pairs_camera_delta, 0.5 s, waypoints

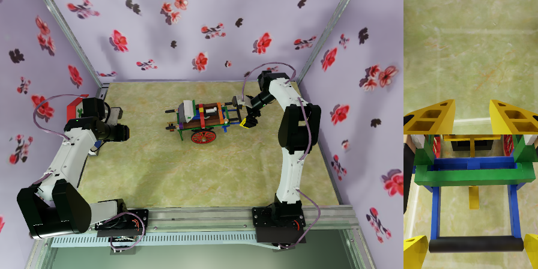R 179 -87 914, -58 46 67, -10 -86 50, 93. L -330 -1 807, 7 7 100, 100 -3 -6, 33. Camera 847, 0 -50 -86

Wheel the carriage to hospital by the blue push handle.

R: position x=+0 y=+0 z=+0 rotation rx=+0.0 ry=+0.2 rz=+0.0 grip=+1 | L: position x=-41 y=+13 z=-40 rotation rx=+4.8 ry=-15.2 rz=-17.0 grip=+1
